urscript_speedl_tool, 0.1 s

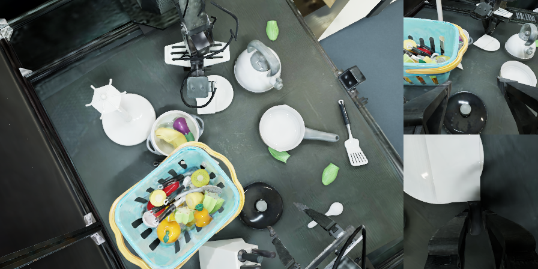R -9 740 304, 0 100 -1, -100 0 -3, 13. L 162 586 -63, -60 34 72, 73 -12 67, 59. Camera 759, 0 99 17, 100 0 0

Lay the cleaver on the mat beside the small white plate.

speedl(in_tool([-0.053, -0.022, -0.096, 0.03, 0.06, 0.16]), a=5) # right
rq_move(255) # right
speedl(in_tool([0.000, 0.000, 0.000, 0.00, 0.00, 0.00]), a=5) # left
rq_move(0) # left
